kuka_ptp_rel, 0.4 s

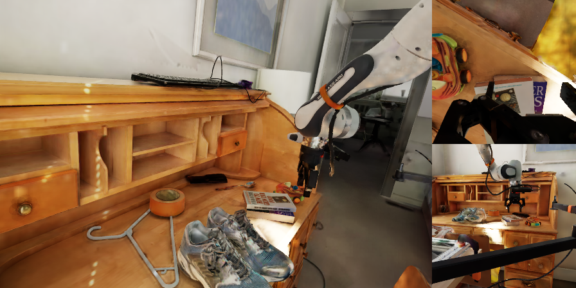R joints -29 33 -10 -107 10 141 -72, 506 -395 103, 0 0 -100, -46 89 0, 83. Camera 362 466 456, 50 -83 -26, -84 -54 10

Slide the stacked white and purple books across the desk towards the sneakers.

PTP_REL {A1 -0.70, A2 1.12, A3 -0.06, A4 1.35, A5 -0.11, A6 -0.31, A7 -1.44}
GRIP(83.4)
